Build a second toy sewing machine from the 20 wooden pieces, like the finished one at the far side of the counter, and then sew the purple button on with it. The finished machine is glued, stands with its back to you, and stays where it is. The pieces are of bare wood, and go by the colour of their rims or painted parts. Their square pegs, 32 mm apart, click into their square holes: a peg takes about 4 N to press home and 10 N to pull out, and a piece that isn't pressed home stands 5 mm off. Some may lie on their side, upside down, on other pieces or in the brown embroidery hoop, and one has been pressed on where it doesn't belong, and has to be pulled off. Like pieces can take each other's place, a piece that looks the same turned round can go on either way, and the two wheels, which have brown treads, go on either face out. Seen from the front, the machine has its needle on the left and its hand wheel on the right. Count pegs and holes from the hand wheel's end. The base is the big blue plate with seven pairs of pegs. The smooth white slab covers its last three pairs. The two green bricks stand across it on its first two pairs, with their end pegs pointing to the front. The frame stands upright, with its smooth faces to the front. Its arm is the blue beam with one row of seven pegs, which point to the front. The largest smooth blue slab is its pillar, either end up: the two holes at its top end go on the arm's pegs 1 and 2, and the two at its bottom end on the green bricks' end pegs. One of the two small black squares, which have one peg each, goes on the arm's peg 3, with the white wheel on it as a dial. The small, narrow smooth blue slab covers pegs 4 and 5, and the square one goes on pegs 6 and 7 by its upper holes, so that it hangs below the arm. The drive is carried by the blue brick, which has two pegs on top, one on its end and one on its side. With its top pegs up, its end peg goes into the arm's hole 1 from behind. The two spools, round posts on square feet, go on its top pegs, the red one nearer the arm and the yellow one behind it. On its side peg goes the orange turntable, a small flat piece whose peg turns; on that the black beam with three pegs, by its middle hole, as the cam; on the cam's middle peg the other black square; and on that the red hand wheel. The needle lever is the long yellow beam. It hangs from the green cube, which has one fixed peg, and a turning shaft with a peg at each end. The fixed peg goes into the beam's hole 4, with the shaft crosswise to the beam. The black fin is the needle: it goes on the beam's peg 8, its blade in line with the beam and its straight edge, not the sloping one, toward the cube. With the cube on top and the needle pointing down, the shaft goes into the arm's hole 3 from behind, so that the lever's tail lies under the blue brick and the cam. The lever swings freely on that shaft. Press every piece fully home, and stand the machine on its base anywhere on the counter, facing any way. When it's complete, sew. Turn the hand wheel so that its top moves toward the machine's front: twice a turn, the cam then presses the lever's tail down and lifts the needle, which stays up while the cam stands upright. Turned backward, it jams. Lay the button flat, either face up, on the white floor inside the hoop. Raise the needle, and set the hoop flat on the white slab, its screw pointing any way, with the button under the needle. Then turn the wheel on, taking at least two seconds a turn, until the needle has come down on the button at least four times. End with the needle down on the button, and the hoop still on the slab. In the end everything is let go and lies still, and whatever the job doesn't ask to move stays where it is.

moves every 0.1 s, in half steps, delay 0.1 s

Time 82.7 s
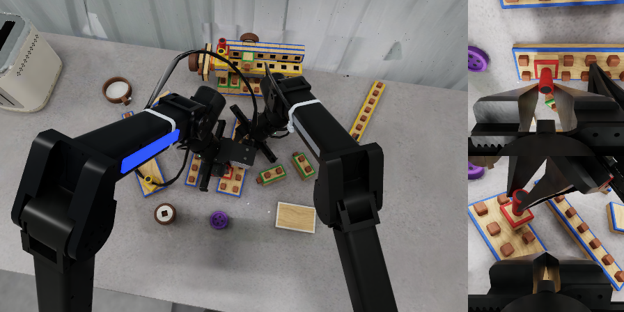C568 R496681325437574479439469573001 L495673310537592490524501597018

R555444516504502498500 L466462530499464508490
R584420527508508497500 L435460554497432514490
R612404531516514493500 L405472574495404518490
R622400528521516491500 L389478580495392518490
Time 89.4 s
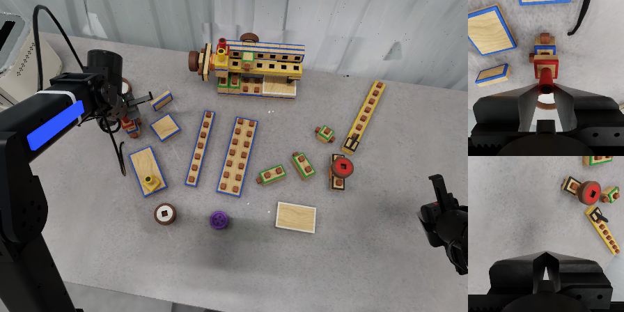C568 R588646278504591541472462588000 L429666343485592536407499462018

L504498500
L502502500
L502504502
L500506502
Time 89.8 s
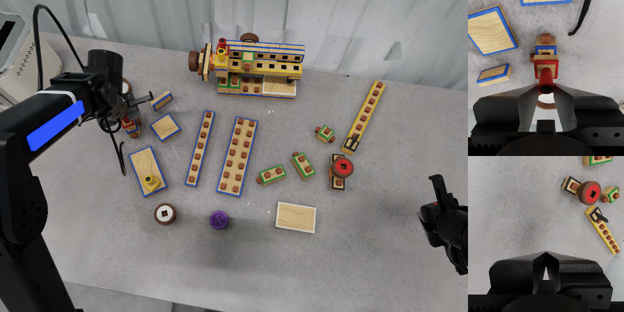C568 R588646278504591541472462588000 L429666343485592536407500463018

L500504502
hold
hold
hold
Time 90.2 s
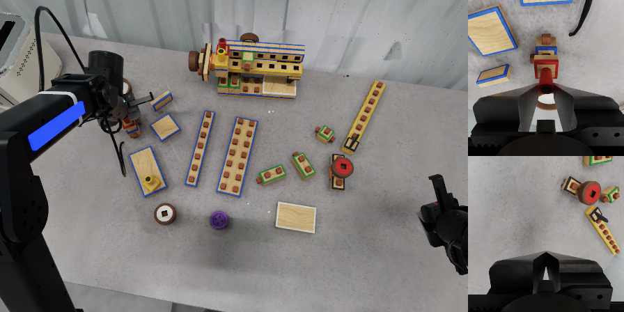C568 R588646278504591541472462588000 L429667343485592536407500463018

L500502500
L500506498498500500490
L500506498
L500506498
hold
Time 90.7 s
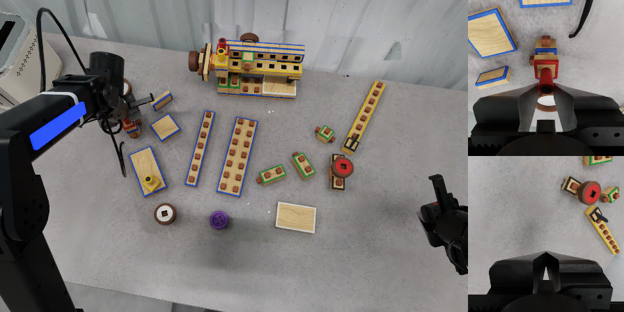C568 R588646278504591541472462588000 L429668343485592535407499463018

L500502500
hold
hold
hold
L500502502
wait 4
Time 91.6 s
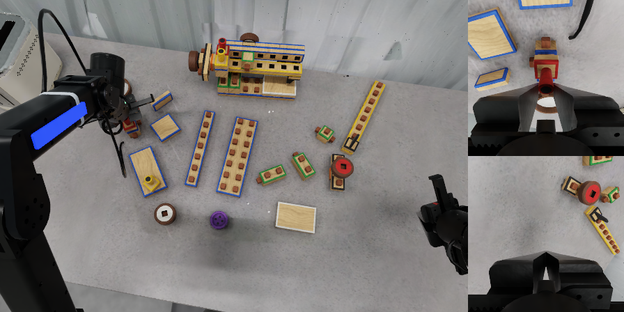C568 R588646278504591541472462588000 L429669343485592535407499463018

L500500500
hold
L500502500
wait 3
L500504498
L500506498
L500508500
L500510500
L500508498
L502504496
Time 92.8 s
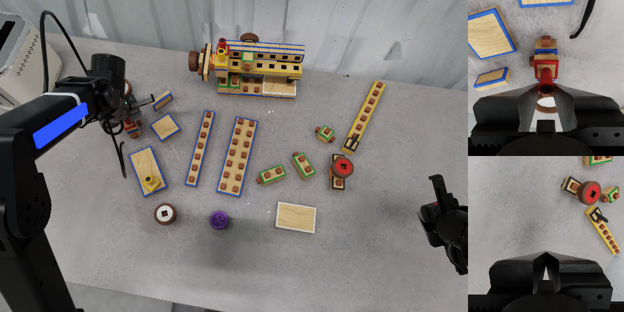C568 R588646278504591541472462588000 L429670344485592535407499462018

hold
hold
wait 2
L503516486494500498490
L504532474488500497490
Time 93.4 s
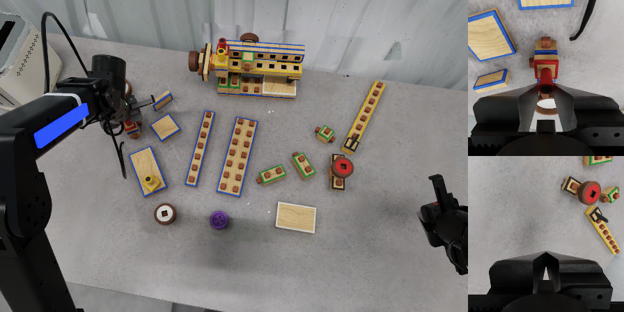C568 R588646278504591541472462588000 L429670343485592535407499462018

L505546462482500497490
L507556451476500498490
L505550452478500497490
L507544453480500497490
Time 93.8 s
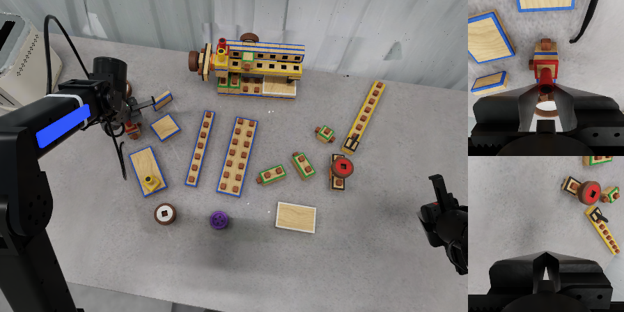C568 R588646278504591541472462588000 L429672343484592535408499461018

L507542457480500497490
L507542457480502497490
L505544456480502495490
L507542457480502495490
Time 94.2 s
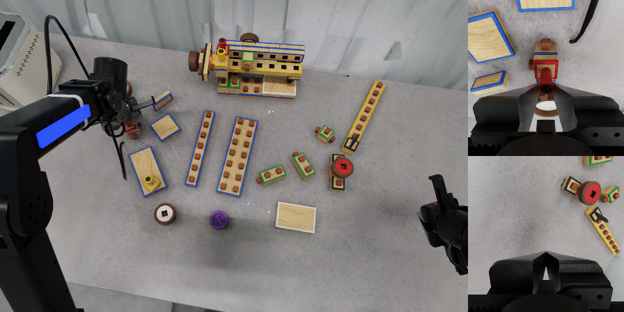C568 R588646278504591541472462588000 L429672343484592535408499461018

L507542457480502495490
L507542457480502495490
L507542457480502495490
L507542457480502495490
L503516482492500499490
L497490508504500500490
L496496502502500500520
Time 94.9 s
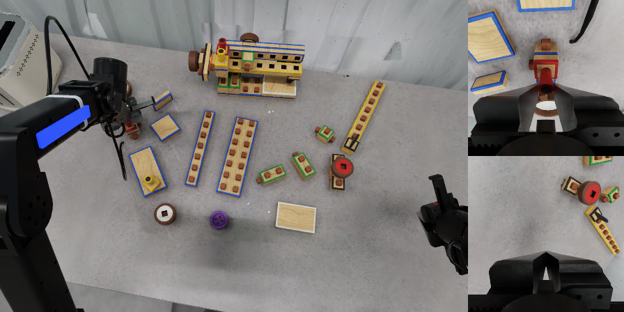C568 R588646278504591541472462588000 L429672343484592535408499461018

L496500498500500500520
L500486494500500500517
L499468490
L492434474500502500500
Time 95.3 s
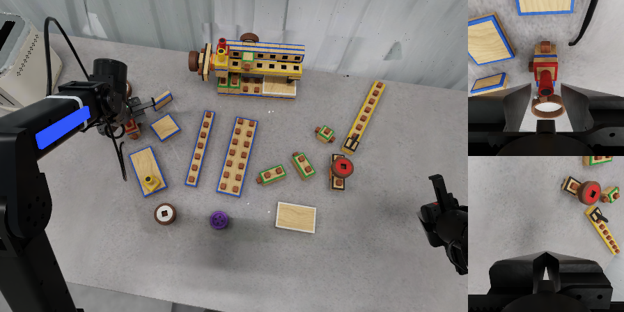C568 R588646278504591541472462588000 L429671342484592535408499461037

L485412461498508502500
L480400435492524505508
L480404415486538507508
L517434399476562508510
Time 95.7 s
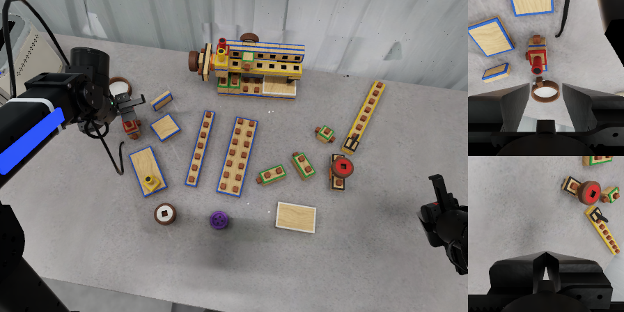C568 R588646278504591541472462588000 L427654334486593535405498469042

L553462392469580510506
L589512398462594508507
L598542407462596507500
L583580426464588504500
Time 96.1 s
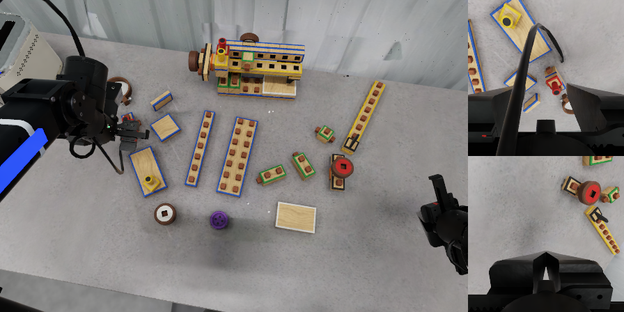C568 R588646278504591541472462588000 L437650315495598521402491517052

L564600442466578502500
L532606462474556500500
L509598477484540497500
L497570492494522496500
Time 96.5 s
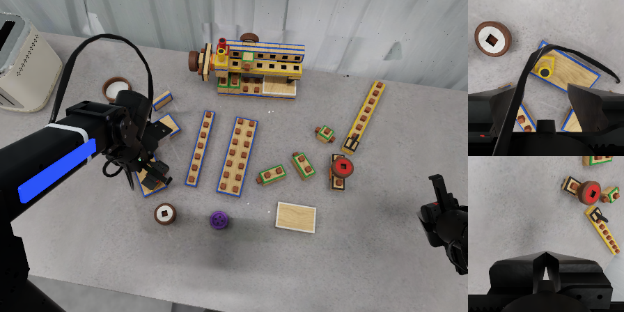C568 R588646278504591541472462588000 L447668304498600501419498558053

L498548498498510496500
L502520504
L502508502
hold
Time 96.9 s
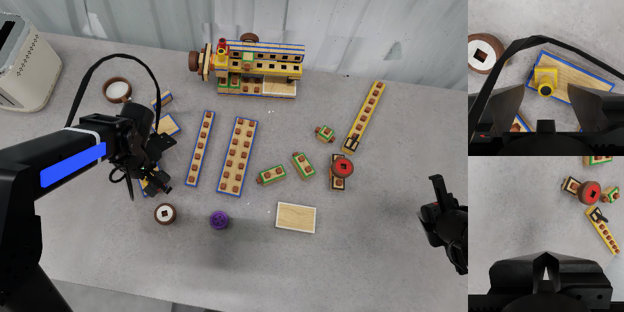C568 R588646278504591541472462588000 L446676304499600500422499563053

hold
hold
hold
hold
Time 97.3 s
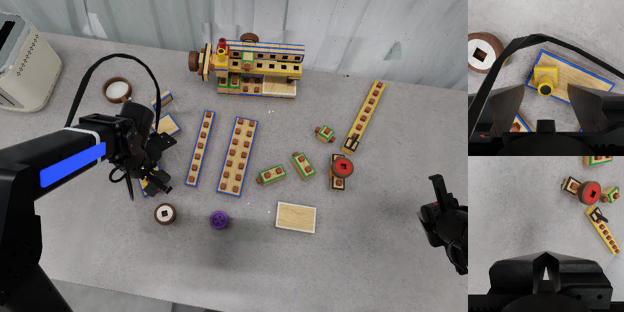C568 R588646278504591541472462588000 L447676304500600500423500563053

hold
hold
L500512498
L500526500
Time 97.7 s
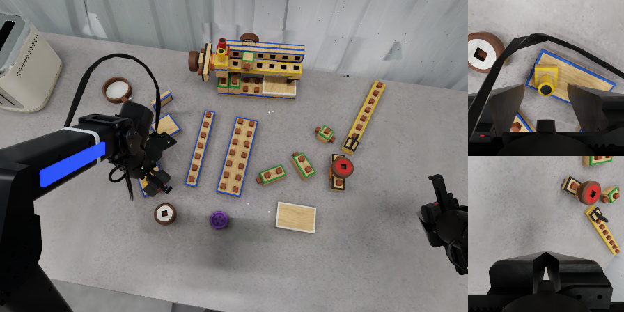C568 R588646278504591541472462588000 L447676304500600500423501563053

L500536502
L500538504
L500528504
L500520504
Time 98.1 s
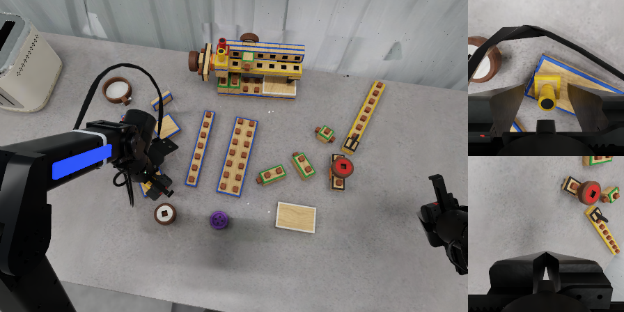C568 R588646278504591541472462588000 L446683303500600498423501563053

L500508506502500500460
L500504504500500500460
L500500502500500500460
L500500502502500500470
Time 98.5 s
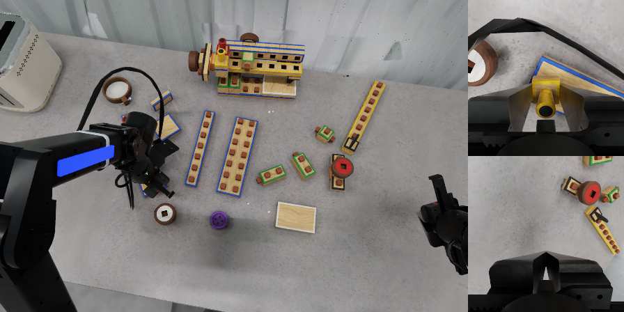C568 R588646278504591541472462588000 L446685303500600499423501563031

L500500502502500500470
L500500502502500500470
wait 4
L500484502
L500468500
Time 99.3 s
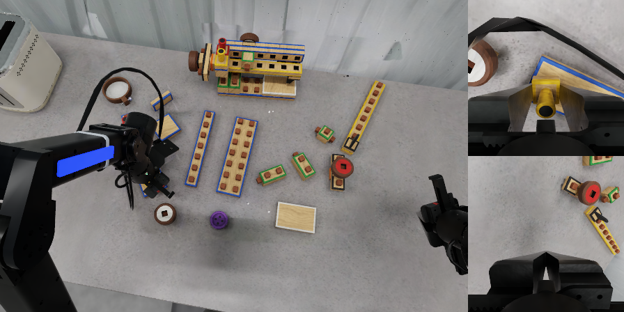C568 R588646278504591541472462588000 L447685303500600499423501563031

L501430512500496500490
L502402526498492500490
L495388548500480500490
L490386561500468500490
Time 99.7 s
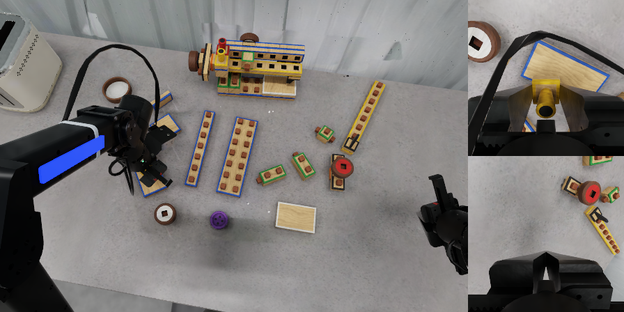C568 R588646278504591541472462588000 L447671309501600502421500561031

L479398574500450498490
L469412584498438498490
L456440591498426496490
L446456598498416496490
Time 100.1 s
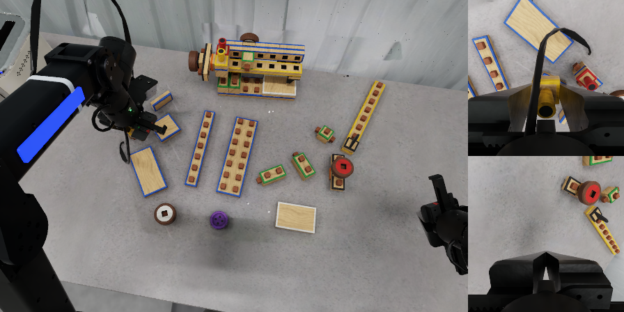C568 R588646278504591541472462588000 L443652327501600506406499535031

L436502594496410494490
L430538587494408494490
L440582558490424495490
L452606535488440497490
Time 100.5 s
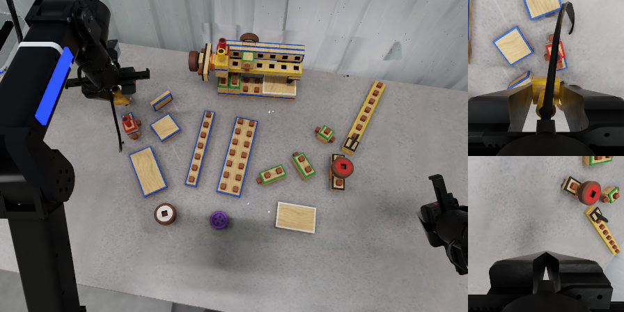C568 R588646278504591541472462588000 L431654347501600508402502482031

L475602514488464499490
L490590505488480501490
L496560502494492500490
L496542500
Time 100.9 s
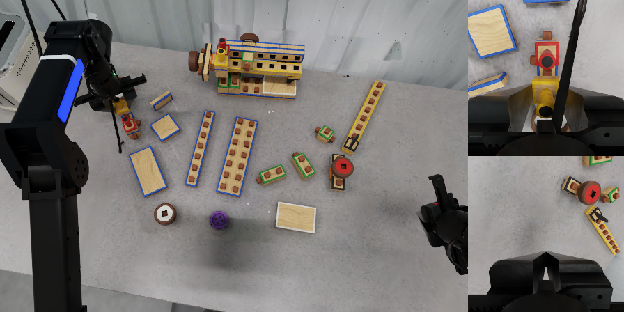C568 R588646278504591541472462588000 L427673349501600500408501461031

L498520500
L496506500
hold
L498500498
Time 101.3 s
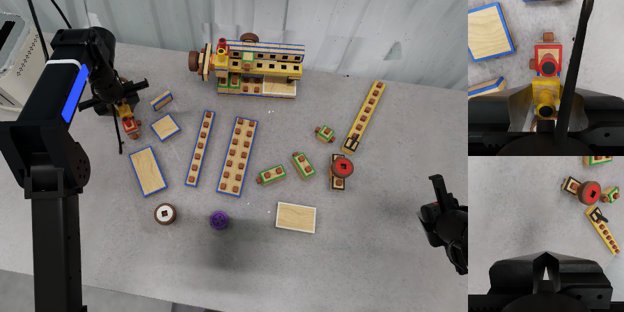C568 R588646278504591541472462588000 L427676350502600500408502461031

L496498498
L496498498
hold
hold
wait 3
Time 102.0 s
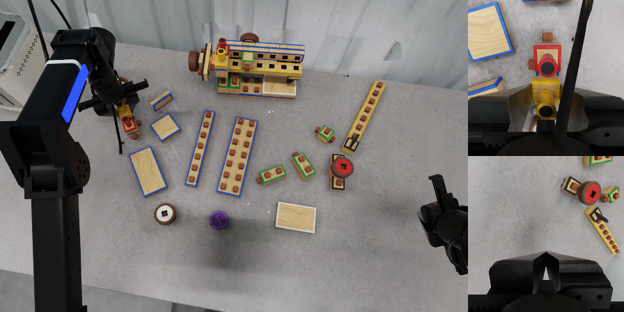C568 R588646278504591541472462588000 L427676350501600500408501461031

hold
hold
L498502498500498500490
L498504496
L498504498
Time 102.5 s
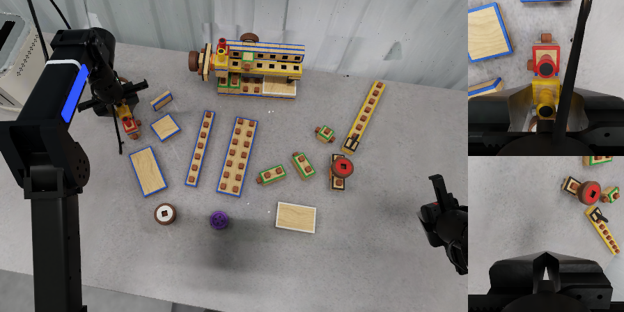C568 R588646278504591541472462588000 L426676349501600499408501460031

L498502502
L498502502
hold
L500502500
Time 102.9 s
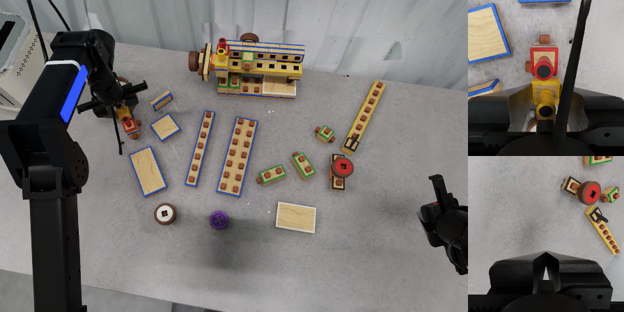C568 R588646278504591541472462588000 L426677349501600499408501460031

L500502500
L500504502
L500502502
L502502502
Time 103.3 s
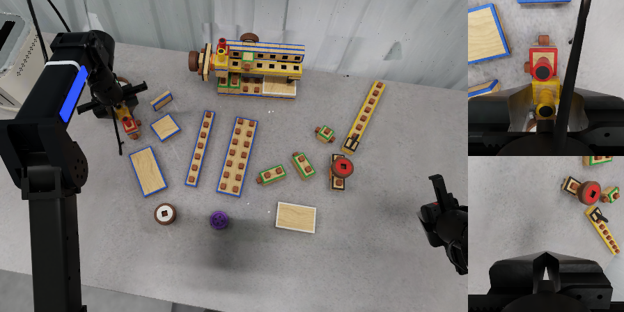C568 R588646278504591541472462588000 L426677349501600499408501460031

L502502502
L500502500
L500504500
hold
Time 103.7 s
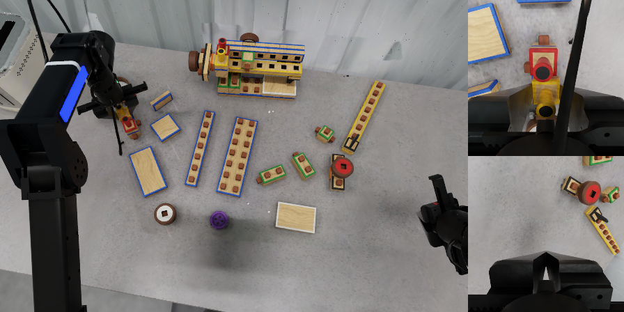C568 R588646278504591541472462588000 L426678348501600499408501460031

hold
L502504502
L500504502
L500504500
L502506500
L502506500
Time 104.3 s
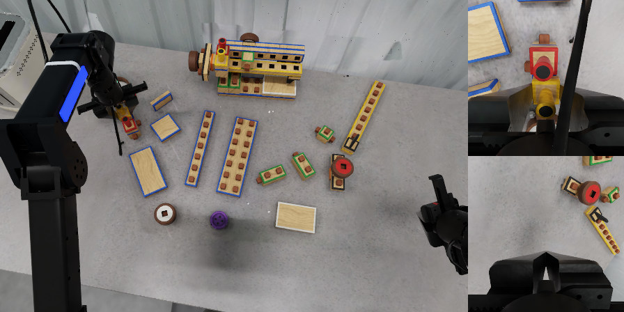C568 R588646278504591541472462588000 L426678349501600500408501460031

L500506500
L500510500
L500512500
L500512500
L500512498
L500512498
L500512498
L500512498
L502512498
L500510498
L500510498
L502496498
L504482498
L504474498
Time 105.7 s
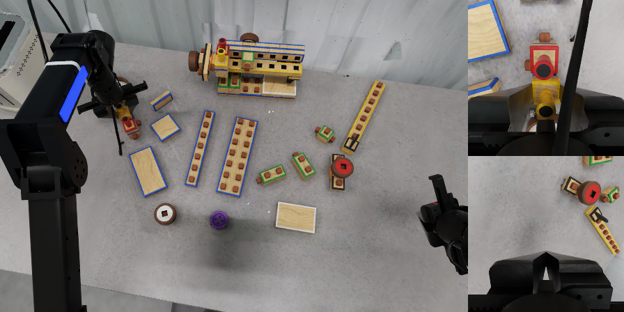C568 R588646278504591541472462588000 L426678349501600501408501460031

L504466500
L506474500
L506488498
L506498496
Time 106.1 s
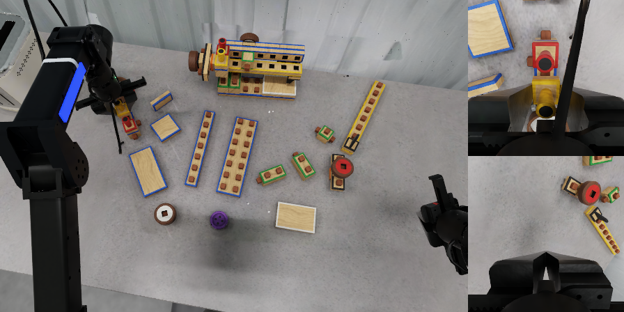C568 R588646278504591541472462588000 L426674350501600501408501460031

L504502498
L502502498
L502498502
L502496502
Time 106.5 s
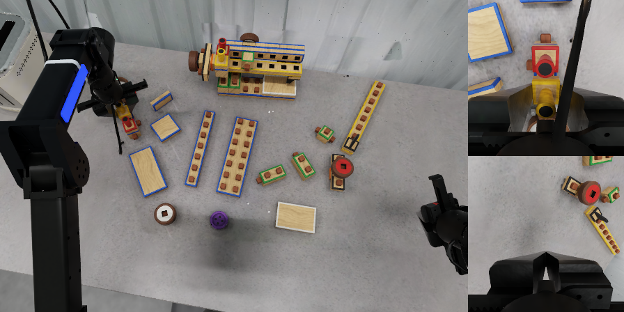C568 R588646278504591541472462588000 L426676349501600499408501460031

L502494502
L502494500
L502492500
L502490500
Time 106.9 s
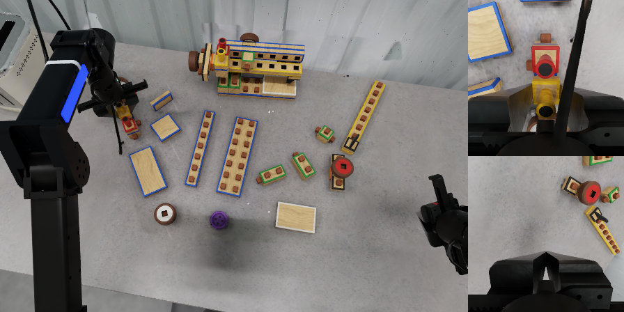C568 R588646278504591541472462588000 L426676349501600500408501460031

L502490500
L502492500
L502492500
L502492502
L502494502
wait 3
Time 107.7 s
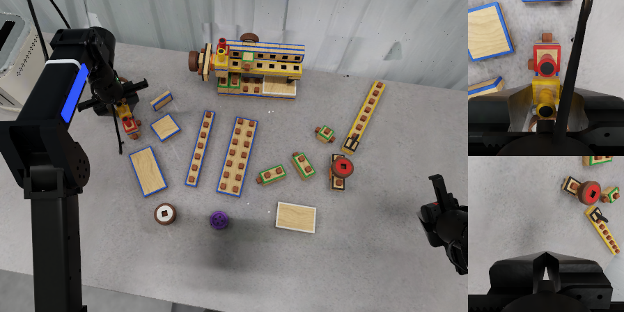C568 R588646278504591541472462588000 L427676349501600500408501460031

hold
L500502498
L500506496
L500506498
L500504502
L500504502
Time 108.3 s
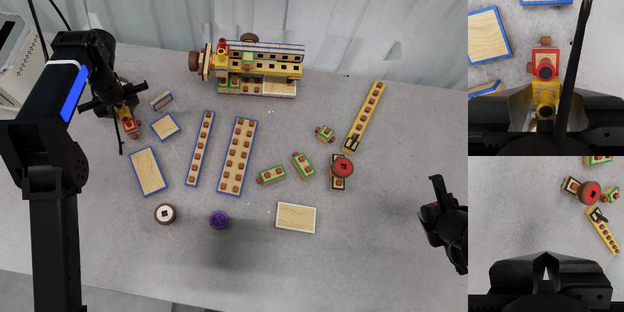C568 R588646278504591541472462588000 L427676348501600499408501460031

L500504500
hold
L500504500
L500504500
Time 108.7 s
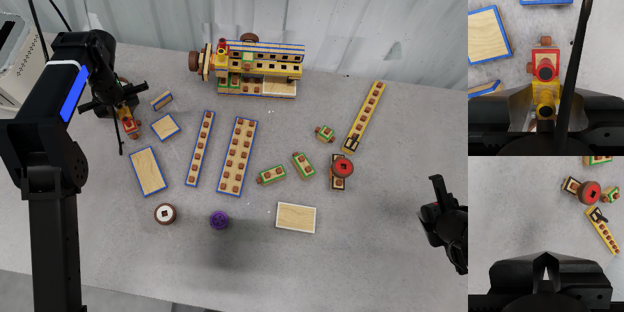C568 R588646278504591541472462588000 L427677348501600500408501460031

L500506500
L500504500
L500504500
L500504500
L500504500
L500504500
L500504500
L500504500
L500504500
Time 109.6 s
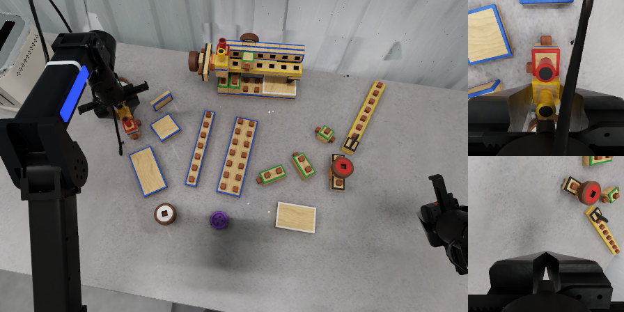C568 R588646278504591541472462588000 L426677349501600500408501460031

L500504500
L500504500
L500504500
hold
L500502500
hold
L500504500
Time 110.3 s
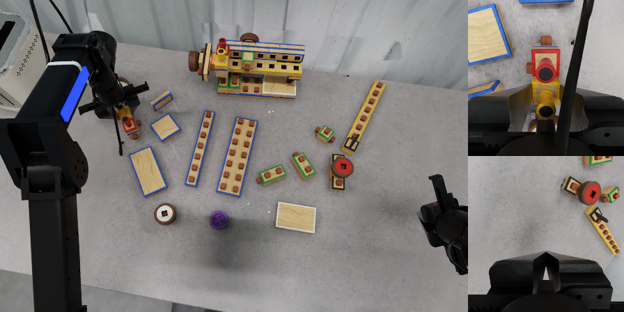C568 R588646278504591541472462588000 L426678349501600500408501460031

hold
L500506500
L500508500
L500506500
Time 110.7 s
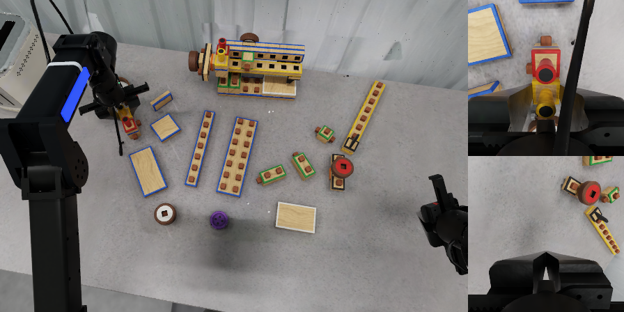C568 R588646278504591541472462588000 L426678349501600500408501460031

hold
hold
hold
L500514494496498500490
L499528488494498498490
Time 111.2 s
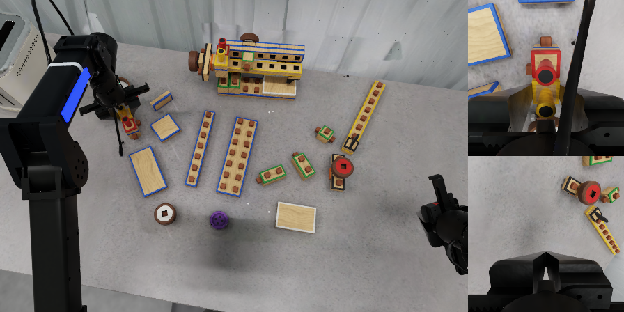C568 R588646278504591541472462588000 L426679349501600500408501460031

L499538482490498499490
L498546476488498499490
L497538478490498501490
L497536478490498501490
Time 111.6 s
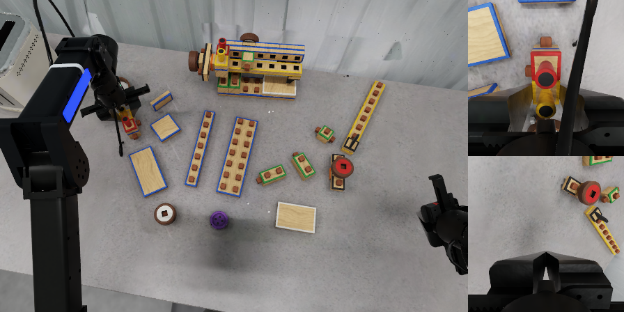C568 R588646278504591541472462588000 L426680349501600499409501459031

L497536478490498501490
L497536478490498501490
L497534480490498501490
L497534480490498501490
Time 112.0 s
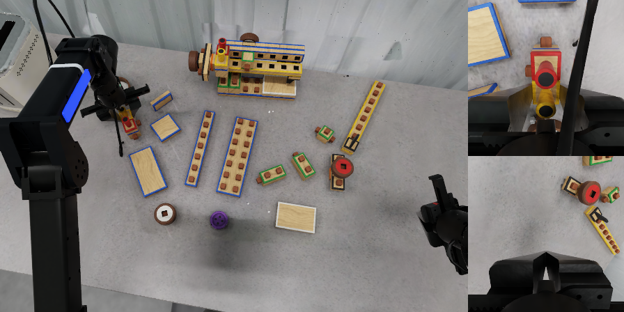C568 R588646278504591541472462588000 L427680349501600500409501459031

L497536478488498499490
L497536478488498499490
L499536478490498501490
L499536478490498501490
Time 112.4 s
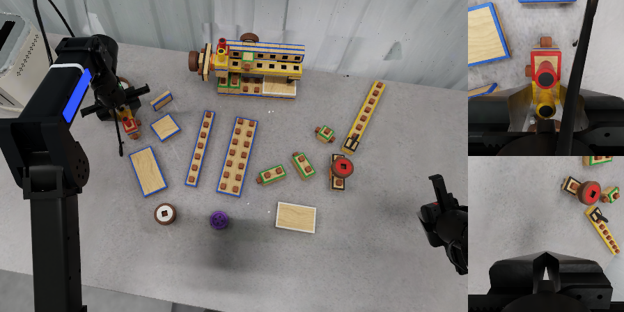C568 R588646278504591541472462588000 L427680349501600499409501459031

L497534480490498501490
L497536478488498499490
L497536478490498499490
L499536478490500501490
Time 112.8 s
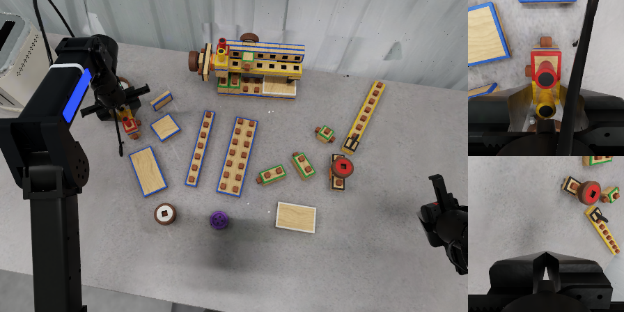C568 R588646278504591541472462588000 L427680349501600499409501459031

L501534480490500501490
L499536478490500501490
L497536478488500501490
L498512494496500500490
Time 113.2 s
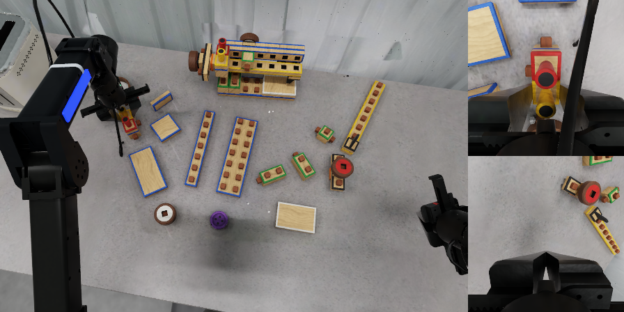C568 R588646278504591541472462588000 L427680349501600500409501459031

R502500500 L498492504502500500490
L498494504502500500519
L500498502502500500519
R488506507496504504514 L500482502502500500518
